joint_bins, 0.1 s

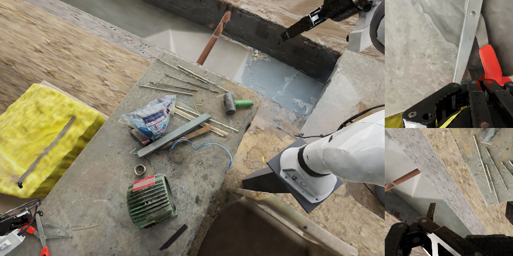R joints -5 -62 -5 -161 -2 126 -11, 346 -486 376, 44 -1 -90, 0 100 -1, 88. L joints -2 14 15 -150 -14 163 17, 412 548 14, 0 0 -100, -13 99 0, 3. Camera 153 -4 756, 28 -19 -94, -56 -83 0

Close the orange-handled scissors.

128 128 128 128 128 128 128 255 128 128 128 127 128 128 128 117
